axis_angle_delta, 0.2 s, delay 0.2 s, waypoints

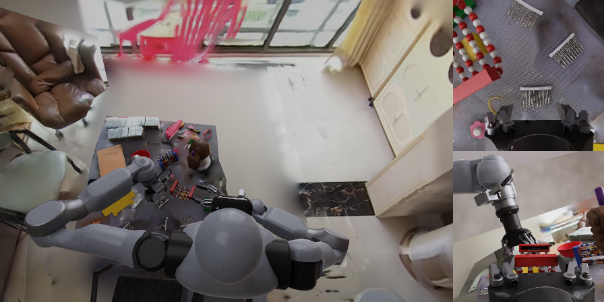R 333 180 140, 22 97 5, 93 -19 -30, 71. L 325 354 69, 0 -1 -100, -77 63 -1, 73. Camera -130 -1 1291, 52 3 -86, 8 -100 1

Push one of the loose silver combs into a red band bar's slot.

right position: -0.2 0.1 0.0; rotation: -0.30 -0.95 0.11 9.2; gripper: 5.4
left position: -0.1 0.6 -0.2; rotation: 0.87 0.22 0.44 1.0; gripper: 7.2
